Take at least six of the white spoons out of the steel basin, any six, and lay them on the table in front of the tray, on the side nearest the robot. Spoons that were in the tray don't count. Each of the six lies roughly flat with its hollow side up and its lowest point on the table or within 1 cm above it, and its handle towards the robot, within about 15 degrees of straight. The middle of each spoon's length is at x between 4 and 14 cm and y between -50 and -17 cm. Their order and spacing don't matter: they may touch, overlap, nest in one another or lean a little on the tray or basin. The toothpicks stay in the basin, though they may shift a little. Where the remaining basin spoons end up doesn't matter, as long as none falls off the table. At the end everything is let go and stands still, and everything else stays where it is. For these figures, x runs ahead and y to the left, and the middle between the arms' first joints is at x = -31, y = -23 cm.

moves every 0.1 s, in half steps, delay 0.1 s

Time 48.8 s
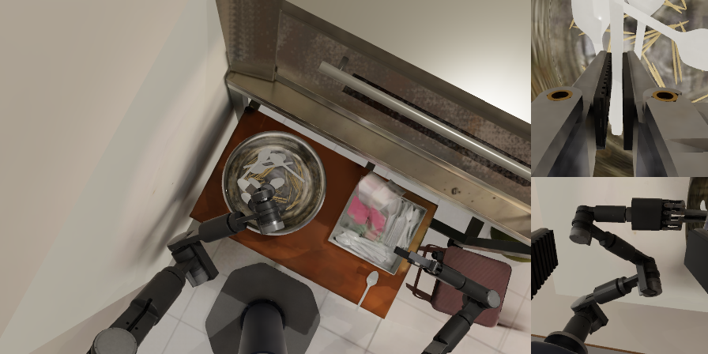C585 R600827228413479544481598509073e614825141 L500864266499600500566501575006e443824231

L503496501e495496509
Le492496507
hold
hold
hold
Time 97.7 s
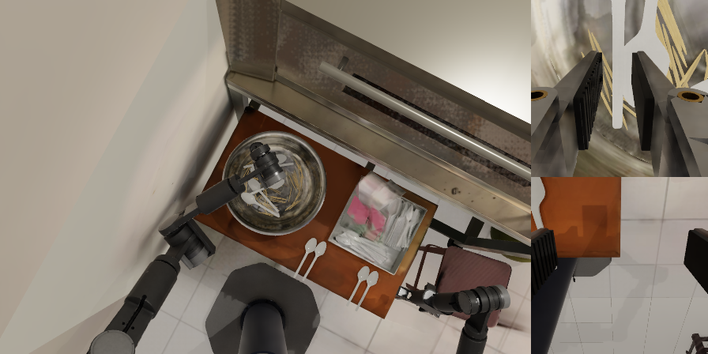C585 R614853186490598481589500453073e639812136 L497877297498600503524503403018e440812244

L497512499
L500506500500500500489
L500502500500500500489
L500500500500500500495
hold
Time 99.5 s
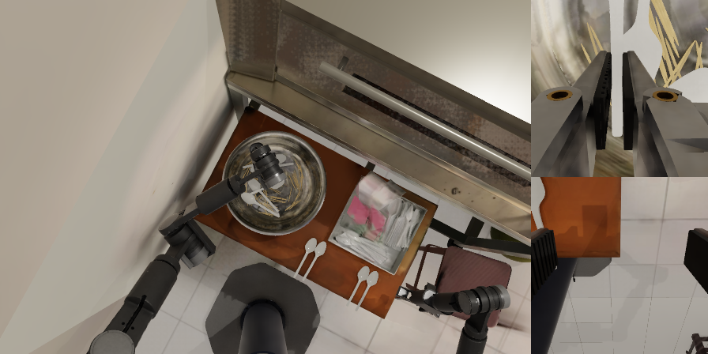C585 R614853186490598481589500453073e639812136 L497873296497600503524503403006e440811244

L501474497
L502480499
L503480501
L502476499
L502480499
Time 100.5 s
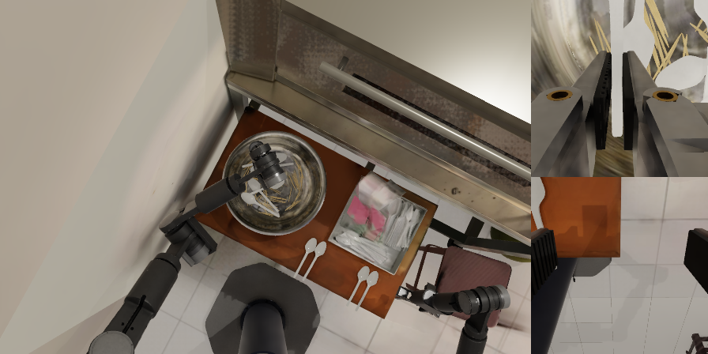C585 R614853186490598481589500453073e639812136 L497864296497600503524504403006e441808246

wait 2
L504498494e502502499
L516494476500496500500e510504494
L536488455498494501500e523504488
L552482436498492501500e535504484
L562476417498488501500e543506478
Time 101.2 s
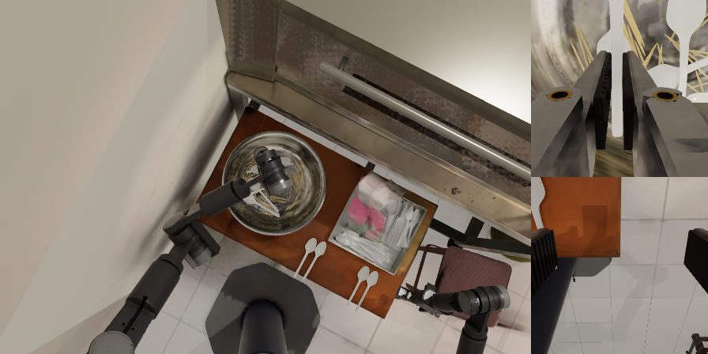C585 R614853186490598481589500453073e639812136 L502862290497600502529503404006e445809244

L567470404497486499500e548506474
L569466397499486498500e553506470
L563462393500486500500e556504467
L558458393500486500500e555500465
L554456397501486497500e553500466
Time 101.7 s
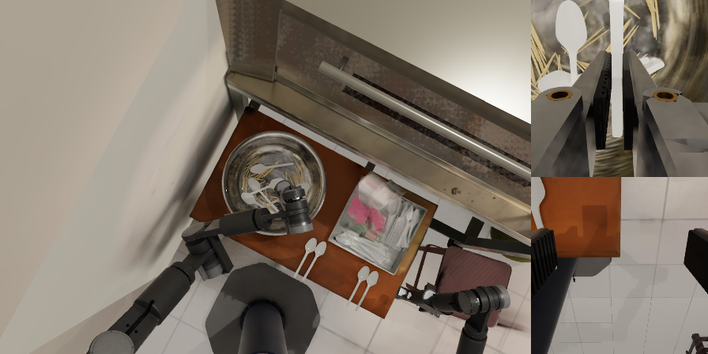C585 R614853186490598481589500453073e639812136 L518853264496600501545502410006e457810237

L544458405501488497500e549498465
L534462418502490499500e544496470
L527466433502490499500e537496474
L519474451501494497500e526498479
L512486470e514500488
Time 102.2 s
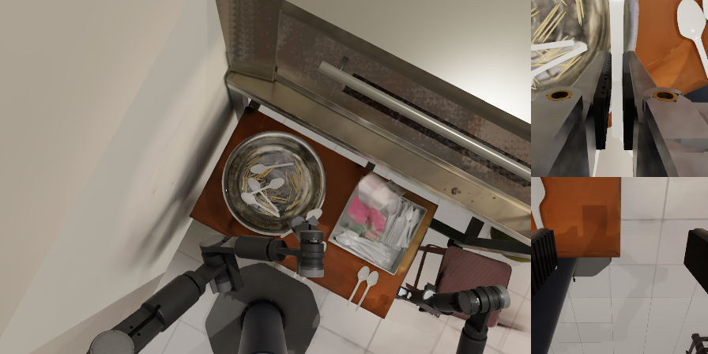C585 R614853186490598481589500453073e639812136 L526843242497600502555503417006e468809230

L506496487e507500495
hold
hold
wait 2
L503504497502496499500e501502497
L513520484502490499500e500512489
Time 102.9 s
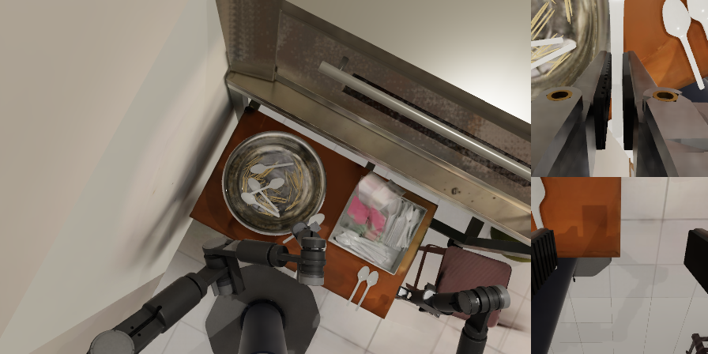C585 R614853186490598481589500453073e639812136 L528842240498600502556503417006e470810228

L525540464499484498500e500522478
L535558447498478494500e499532470
L542568432498472494500e498538462
L543574420496470495500e497540456
L542574412495472493500e497540454
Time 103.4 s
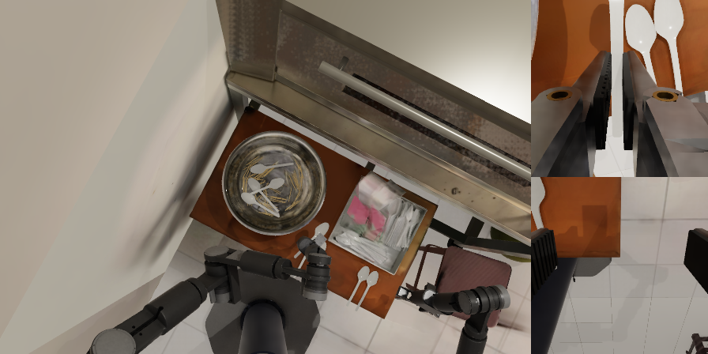C585 R614853186490598481589500453073e639812136 L537855227502600501573500432006e470816221

L540570406494472491500e494540453
L535562409493474492500e495536455
L528552418493480494500e497528460
L522538435494484496500e498520468
L512522461495490498500e501512480
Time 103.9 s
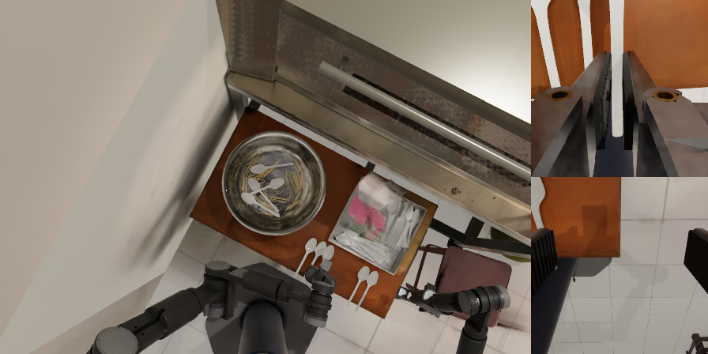C585 R614853186490598481589500453073e639812136 L547870205509600498587491452006e469825211

L504508483e501504491
hold
hold
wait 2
L501506502
L502510506
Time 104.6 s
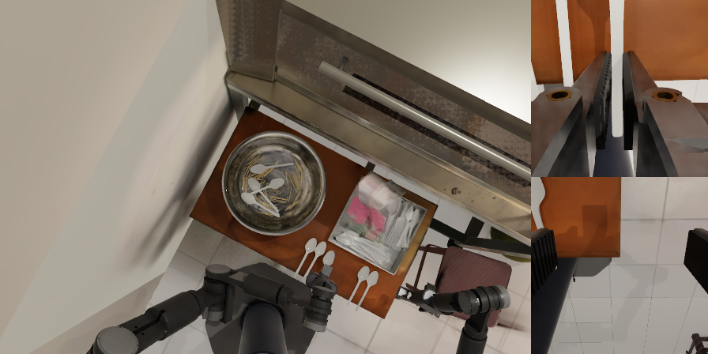C585 R614853186490598481589500453073e639812136 L548872202510599496589489455006e469826209

L501518508
L504524509
L501518508
L500516504
L500520504
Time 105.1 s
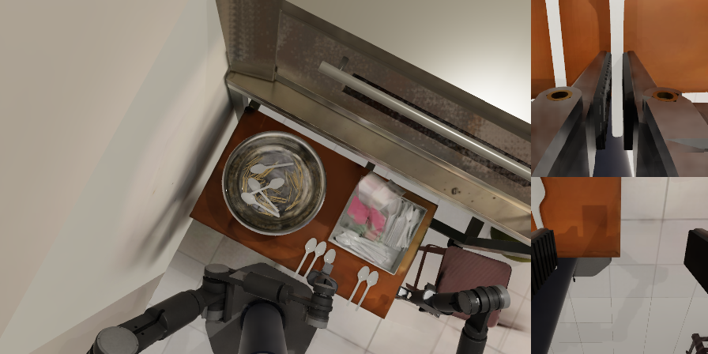C585 R614853186490598481589500453073e639812136 L549876203510599496589489455006e468826209

L499518503
L499512503
L498506501501502502513
L498502501501500502513
L500494500500500500509
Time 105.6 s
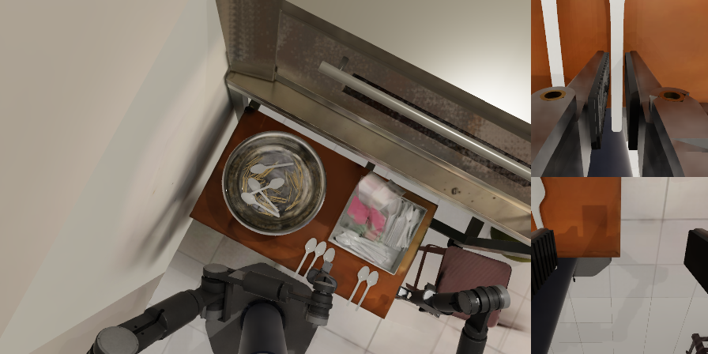C585 R614853186490598481589500453073e639812136 L549880204510599496589490455013e467827209

L498488501
L498480501500500500540
L498474501500500500540
L500482500500500500540
L501482502501500497526
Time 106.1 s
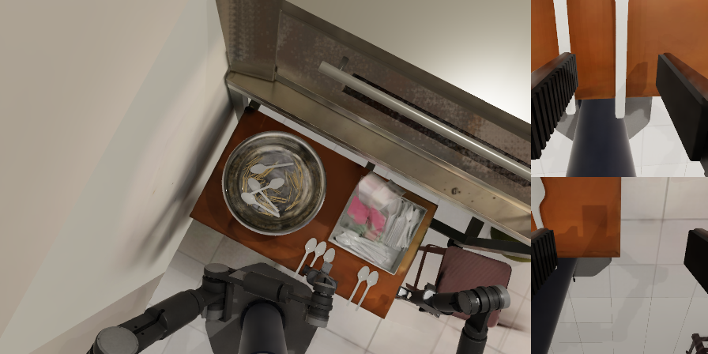C585 R614853186490598481589500453073e639812136 L548876204509600497588490454054e468826209

L498476501499500498515
L498482501500500500506
L501480502
L498474501
L500482500e504488516
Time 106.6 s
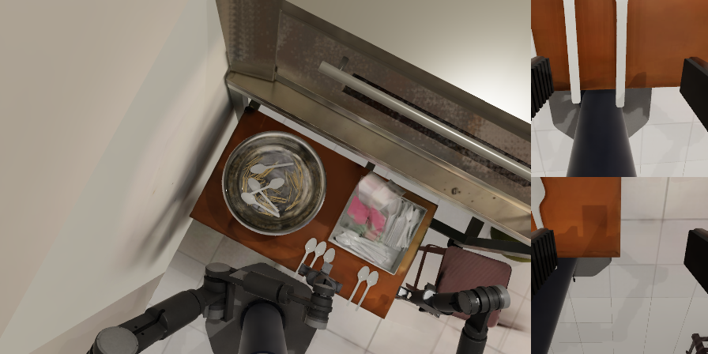C585 R614853186490598481589500453073e639812136 L548871204509600497588490454073e469825210

L503488501e502488516
L500486504
L499492503
hold
hold
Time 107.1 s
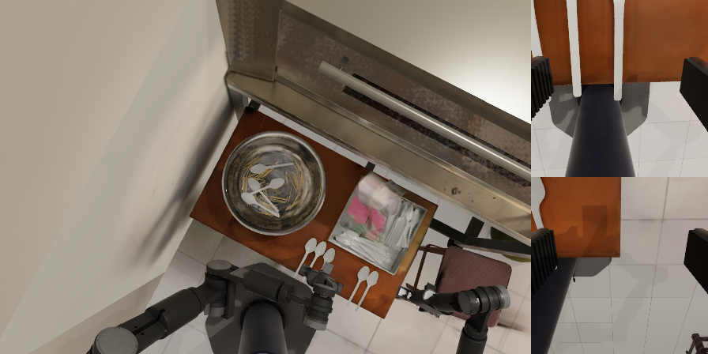C585 R614853186490598481589500453073e639812136 L548868204510599497589490455073e470822213

hold
L494490524501504502500e501490514
L478460586504510505500e499464552
L462418647506514509500e497434590
L456386670507518506500e496412603
L461378651505516502500e491412592
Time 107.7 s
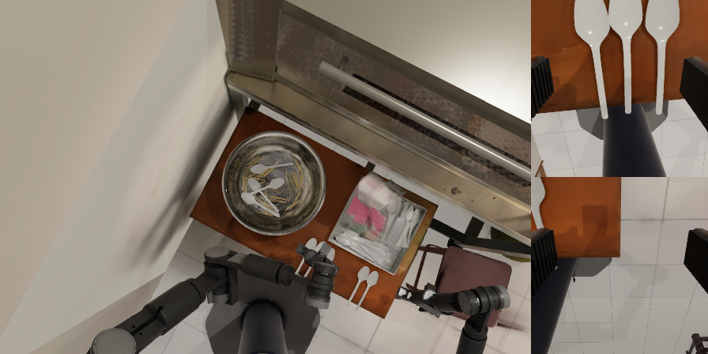C585 R614853186490598481589500453073e639812136 L542856224505600497583494445073e470815223

L474410601504510500500e494436561
L492458544e495472526
L499490509
hold
hold
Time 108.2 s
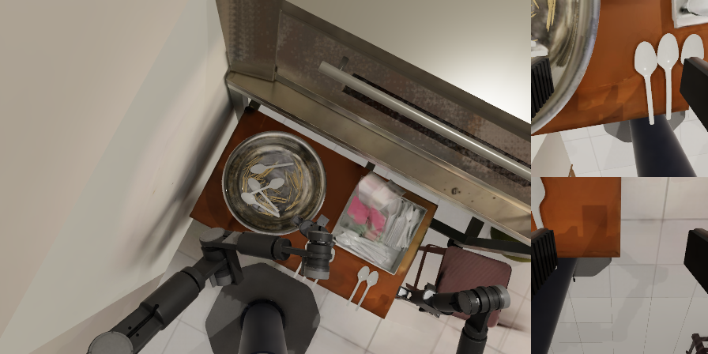C585 R614853186490598481589500453073e639812136 L537841241505600499580496440073e468803235

hold
L499502503e496500501
L498506512500506500500e494498507
L499512524501512502500e492494512
L497516536501516502500e490488517
L494518545500522504500e487484522
L490522556500524504500e486478525
L489522565501526504500e481478529
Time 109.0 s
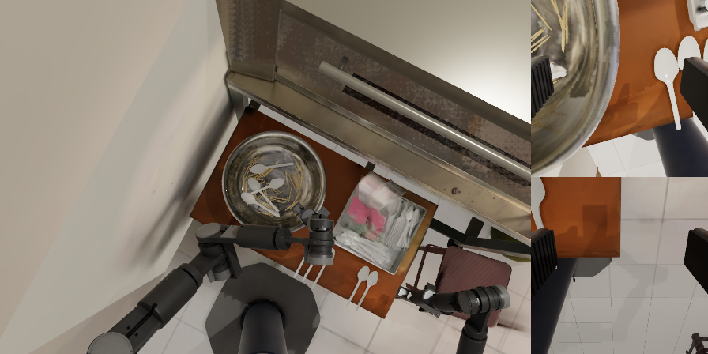C585 R614853186490598481589500453073e639812136 L537846249502600499568498427073e466800239

L484524573501528504500e480474530
L481524581501528504500e478472530
L476522585501526502500e478470530
L470520587501526502500e476468531
L468518586501526502500e477468529
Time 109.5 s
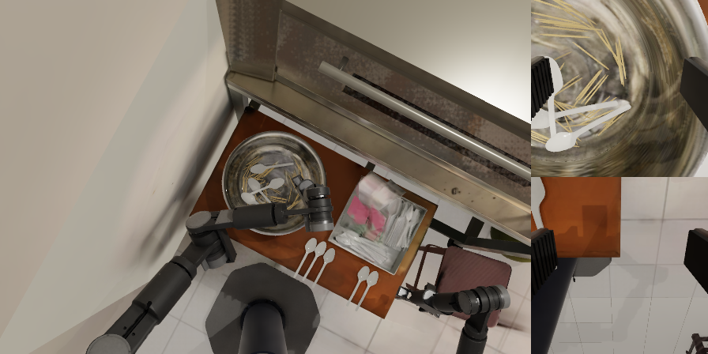C585 R614853186490598481589500453073e639812136 L533852268500600499544499410073e461794246

L465514585501524502500e478468526
L465510581500520500500e479470523
L466508576502518499500e480474521
L468506566502516499500e481476518
L472504554502512499500e484480515
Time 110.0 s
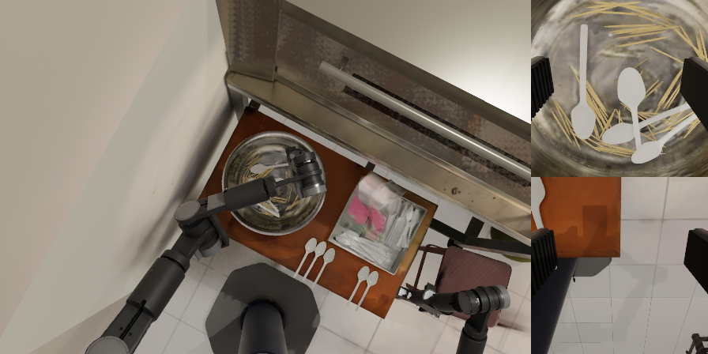C585 R614853186490598481589500453073e639812136 L525856289499600499522500403073e455786252

L477502539502508499500e489486511
L486500523e494490507
L496500510e501494502
hold
hold
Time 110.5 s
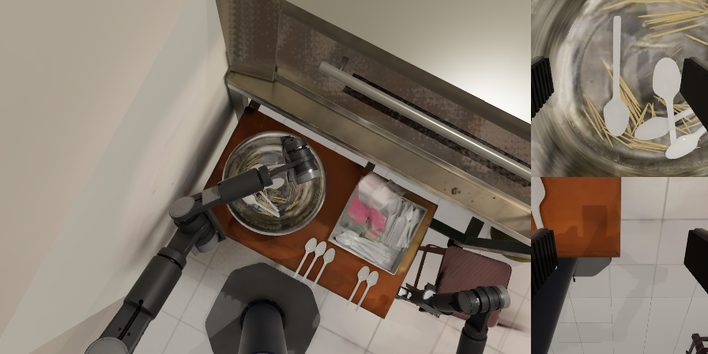C585 R614853186490598481589500453073e639812136 L521857296500600500517500402073e453784254

hold
hold
L496510500500502500460
L493518499500502500460
L491524499500500500460
L491528499500500500476
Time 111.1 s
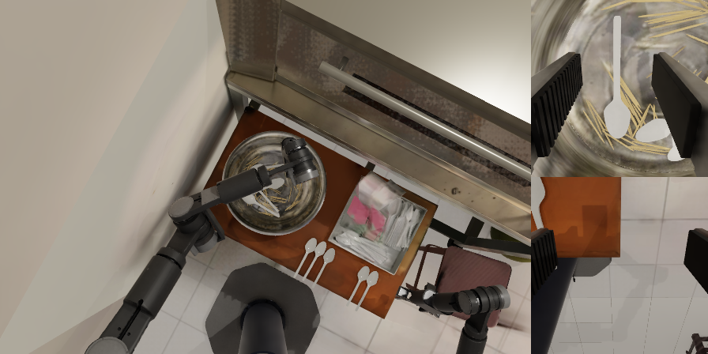C585 R614853186490598481589500453073e639812136 L520858296500600500517500401034e452785254

L490528497500500500495
L490528497
L491528499
L490528497
L490528497
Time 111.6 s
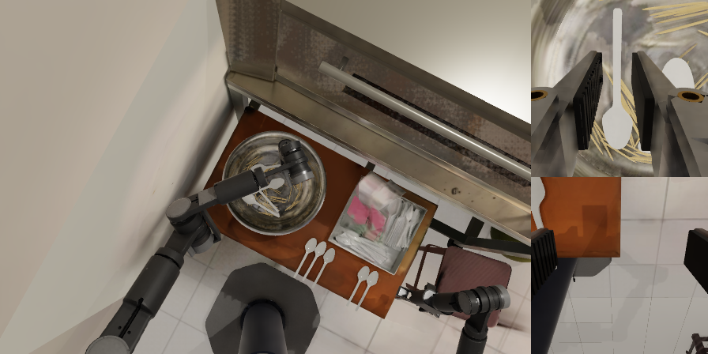C585 R614853186490598481589500453073e639812136 L519865296501600500517500401018e450789254

L491528499
L493528499
L495528498
L495528498
L496518500
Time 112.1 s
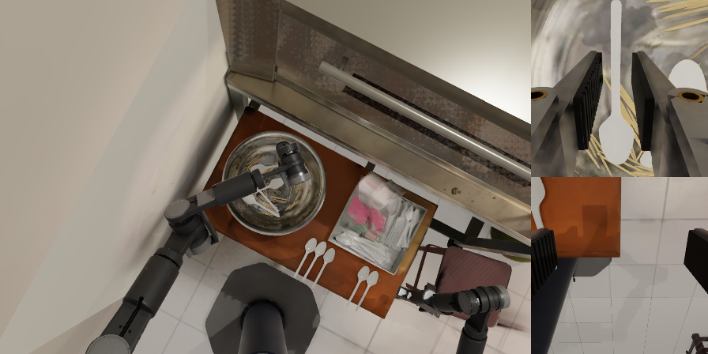C585 R614853186490598481589500453073e639812136 L517872295501600500517500401018e448793253

L497520499
L498526501e507514491
L497524499
L500520496
L499520498
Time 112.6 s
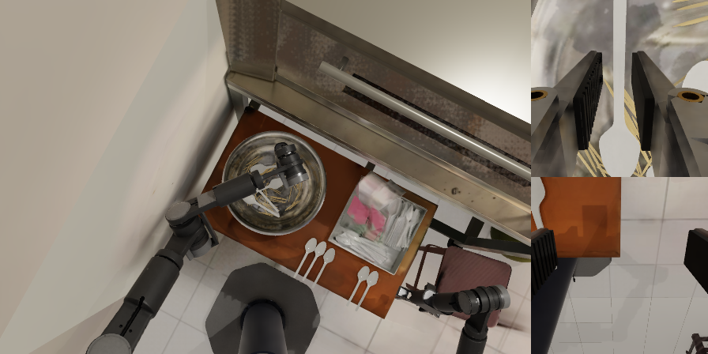C585 R614853186490598481589500453073e639812136 L516878296500600501516501401018e448796251

L499516498
L499510498
L500506500498500501489
L500502500498500501489
L500500500500500500494
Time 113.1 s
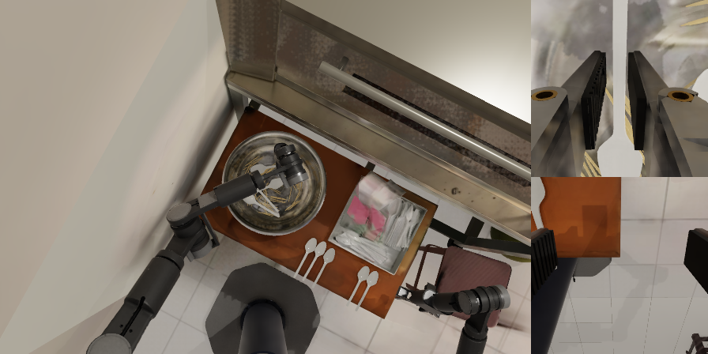C585 R614853186490598481589500453073e639812136 L516881296499600500516500401010e448797251

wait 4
L500498500
L500494500
L500490500
L502480499
L501472497
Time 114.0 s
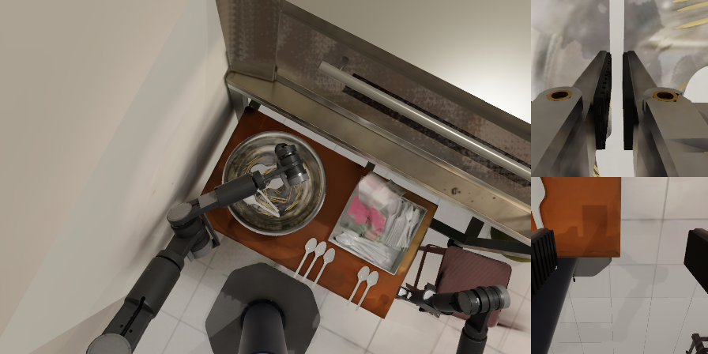C585 R614853186490598481589500453073e639812136 L516880295500600500516500401006e449796251

L500480500
L501480502
L500474500
L502478499
L500478500
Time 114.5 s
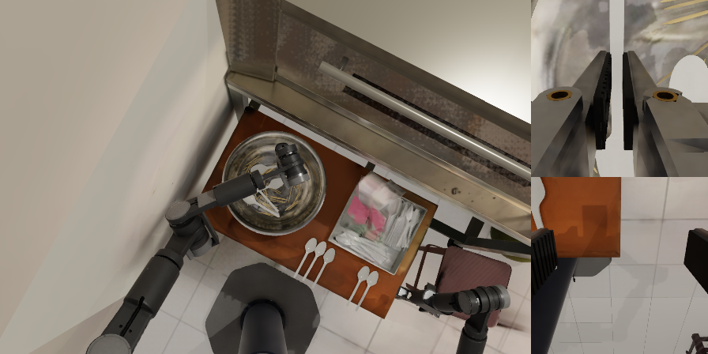C585 R614853186490598481589500453073e639812136 L516874295500600500516500401006e448794252

L500474500
L501480502
L501478502
L500474500
L502478499
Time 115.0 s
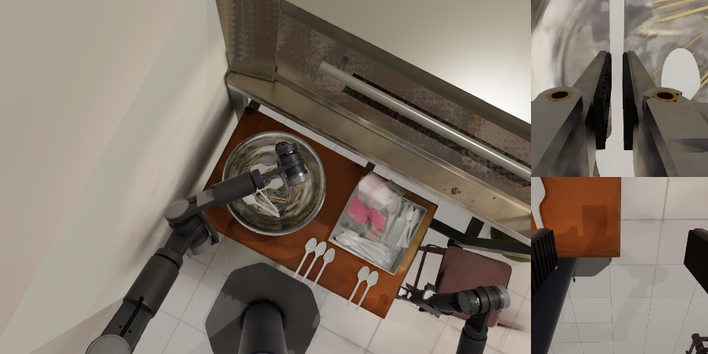C585 R614853186490598481589500453073e639812136 L516868294500600500516500401006e448793253

L502482499
L500482500
L500488500
L500496500
hold
